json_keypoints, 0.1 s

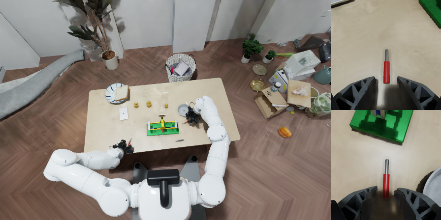R 517 -218 29, -11 34 -94, 95 31 0, 30. L 343 259 26, 55 -19 -82, -33 -94 0, 30. Camera 1 -6 1289, 44 -2 -90, -5 -100 0
{"right": {"points": [530.7, -257.8, 140.9, 493.3, -225.4, 28.7, 541.0, -209.6, 28.6]}, "left": {"points": [277.6, 281.6, 124.0, 334.9, 234.8, 26.3, 351.5, 282.2, 26.2]}}

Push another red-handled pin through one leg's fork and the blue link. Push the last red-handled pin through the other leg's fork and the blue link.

{"right": {"points": [529.7, -257.1, 136.1, 492.7, -224.6, 23.9, 540.1, -209.1, 23.8]}, "left": {"points": [281.2, 280.0, 120.0, 338.7, 232.9, 22.5, 355.4, 280.5, 22.4]}}
